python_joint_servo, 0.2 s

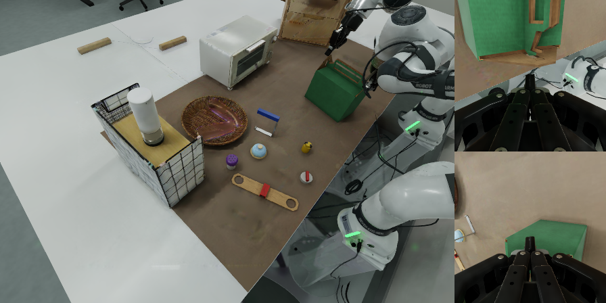R joints 23 -2 -1 -121 34 132 15, 518 -58 199, 11 49 -87, -18 -85 -50, 0. L joints -26 -33 -14 -147 -43 121 -4, 271 33 200, -10 -48 -87, -17 -85 49, 0. Camera 241 956 716, 35 -45 -82, -73 -68 6
right.servo_j([0.407, -0.035, -0.014, -2.119, 0.592, 2.313, 0.270])
right.gripper.move(0.000)
left.servo_j([-0.448, -0.584, -0.246, -2.563, -0.750, 2.106, -0.078])
left.gripper.move(0.000)

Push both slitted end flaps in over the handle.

right.servo_j([0.421, -0.075, -0.009, -2.167, 0.593, 2.329, 0.283])
left.servo_j([-0.438, -0.527, -0.240, -2.523, -0.739, 2.114, -0.065])
